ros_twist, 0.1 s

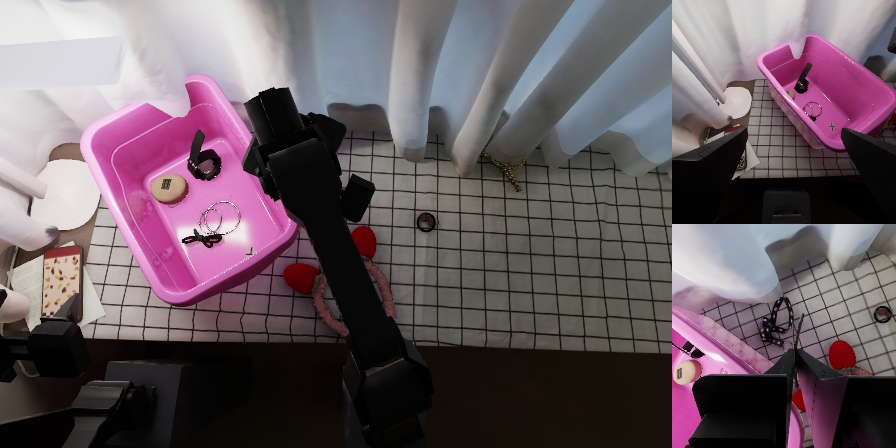R 380 -75 217, 38 -3 -92, -35 -93 -11, 1. L 153 231 339, 74 1 -68, 1 -100 0, 86. Camera 121 -125 859, 28 1 -96, 6 -100 0

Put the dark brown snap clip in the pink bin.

right_twist: {linear: {x: -0.065, y: 0.276, z: -0.019}, angular: {x: -0.15, y: -0.19, z: 0.23}}
right_gripper: {position: 0.000}
left_twist: {linear: {x: 0.000, y: 0.000, z: 0.000}, angular: {x: 0.00, y: 0.00, z: 0.00}}
left_gripper: {position: 0.086}
